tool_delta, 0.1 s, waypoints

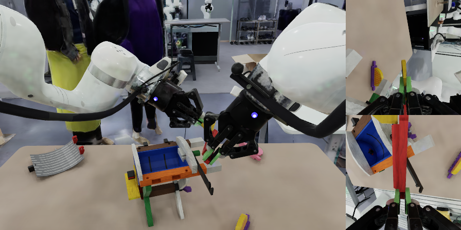R 75 326 463, -51 85 13, 82 52 -23, 11. L 83 321 604, 83 51 -23, 48 -86 -16, 4. Camera 567, -1 44 90, 100 2 0

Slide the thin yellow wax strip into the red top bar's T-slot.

R500499500501501500489 L489500499500500500496
